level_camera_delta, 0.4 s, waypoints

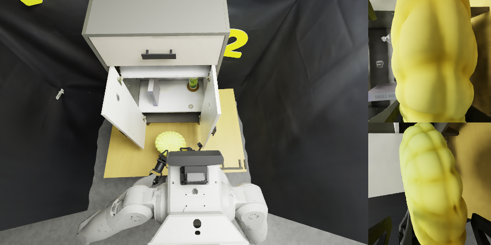R -14 1286 240, -82 32 47, 28 95 -16, 88. L -130 1303 237, 42 10 90, -4 99 -9, 50. Camera 1607, -1 94 33, 100 1 0

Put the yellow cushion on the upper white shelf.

R537501481501505502490 L501497500500500499468
